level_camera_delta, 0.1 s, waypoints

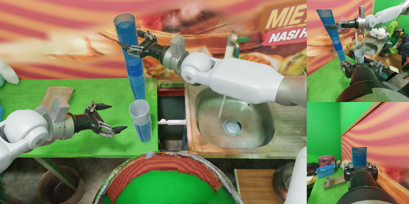R -133 556 687, -80 1 60, 60 0 80, 72. L -156 679 425, 66 58 48, 58 0 -81, 101. Camera 936, -5 82 58, 100 6 0

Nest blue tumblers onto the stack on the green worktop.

R500494508501498500483 L500500500500500500501
